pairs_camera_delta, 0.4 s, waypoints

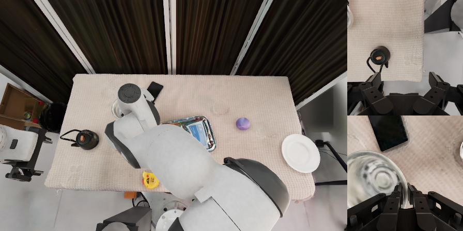R -185 4 875, -16 22 96, 68 73 -5, 8. L -399 127 573, 1 37 93, -6 93 -37, 85. Camera 897, 0 -37 -93

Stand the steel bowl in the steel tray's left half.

R: position x=+161 y=+79 z=-59 rotation rx=+0.1 ry=+0.4 rz=+0.0 grip=-7 | L: position x=+0 y=+0 z=+0
